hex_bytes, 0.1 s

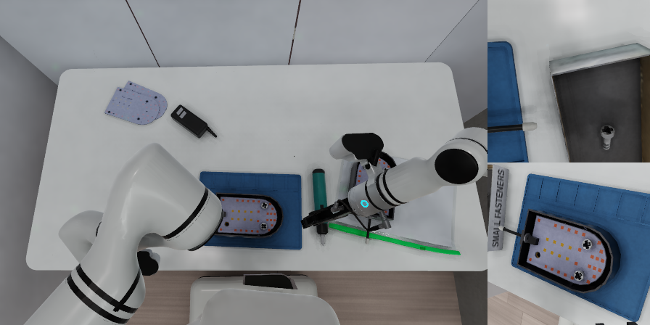R 123 689 71, -47 87 -17, 84 50 22, 22. L -246 765 144, -4 91 41, -100 -6 5, 23. Camera 852, -3 96 29, 100 3 0

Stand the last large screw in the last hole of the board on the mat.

800800800800800800A3B84C8008238148067F9A30
